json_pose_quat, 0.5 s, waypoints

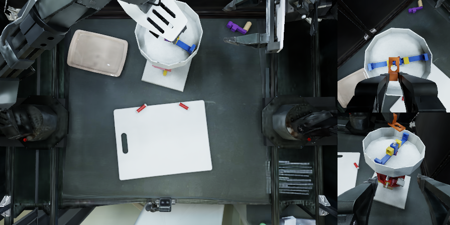R 233 -151 298, 0 94 -34, 99 4 11, 61. L 222 12 320, 24 -21 -95, -67 -75 0, 13. Camera 15 -8 701, 3 -1 -100, 0 -100 1
{"right": {"position": [0.233, -0.151, 0.298], "rotation": [0.383, -0.545, -0.610, -0.429], "gripper": 0.061}, "left": {"position": [0.222, 0.012, 0.320], "rotation": [0.056, 0.922, -0.351, 0.152], "gripper": 0.013}}

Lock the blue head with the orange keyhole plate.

{"right": {"gripper": 0.062}, "left": {"position": [0.223, 0.000, 0.311], "rotation": [0.061, 0.928, -0.330, 0.165], "gripper": 0.000}}
